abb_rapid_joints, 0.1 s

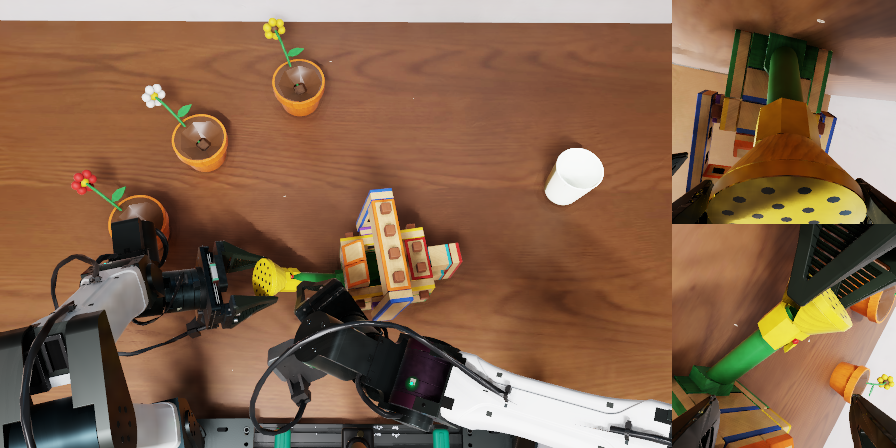R joints 72 78 45 -16 22 -70, 184 58 142, 56 43 -71, 52 49 70, 61. L joints 12 89 30 -30 70 -103, 228 138 98, 22 -91 -34, 94 30 -19, 62. Camera 24 31 901, 34 0 -94, 0 -100 0
T_ROB_R: MoveAbsJ [71.5,78.2,44.7,-16.5,22.4,-69.9], vmax, fine, tool0;
T_ROB_R: g_MoveTo 60.8;
T_ROB_L: MoveAbsJ [11.9,89.4,30.0,-30.0,70.4,-103.3], vmax, fine, tool0;
T_ROB_L: g_MoveTo 61.5;

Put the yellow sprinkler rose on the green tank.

T_ROB_R: g_MoveTo 61.5;
T_ROB_L: MoveAbsJ [11.9,94.7,35.6,-37.7,70.8,-84.2], vmax, fine, tool0;
T_ROB_L: g_MoveTo 21.0;
